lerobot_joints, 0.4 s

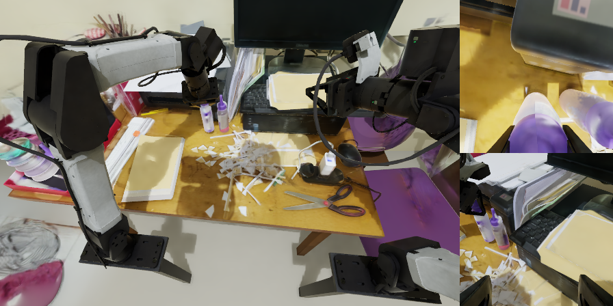R joints 17 60 51 -13 -22 -8, 320 -149 284, 71 60 -36, 64 -77 -1, 63. L joints -25 111 95 -52 -14 -34, 428 156 141, 42 7 -90, 20 -98 2, 32. Camera -83 0 562, 59 10 -80, 10 -99 -5
{"right_j1.pos": 16.6, "right_j2.pos": 60.4, "right_j3.pos": 50.8, "right_j4.pos": -13.3, "right_j5.pos": -22.0, "right_j6.pos": -8.1, "right_grip.pos": 64, "left_j1.pos": -24.8, "left_j2.pos": 111.2, "left_j3.pos": 95.0, "left_j4.pos": -52.4, "left_j5.pos": -13.7, "left_j6.pos": -34.2, "left_grip.pos": 32}

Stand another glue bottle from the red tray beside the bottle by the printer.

{"right_j1.pos": 16.6, "right_j2.pos": 60.4, "right_j3.pos": 50.8, "right_j4.pos": -13.3, "right_j5.pos": -22.0, "right_j6.pos": -8.1, "right_grip.pos": 65, "left_j1.pos": -25.3, "left_j2.pos": 113.3, "left_j3.pos": 95.1, "left_j4.pos": -52.0, "left_j5.pos": -15.6, "left_j6.pos": -35.0, "left_grip.pos": 0}
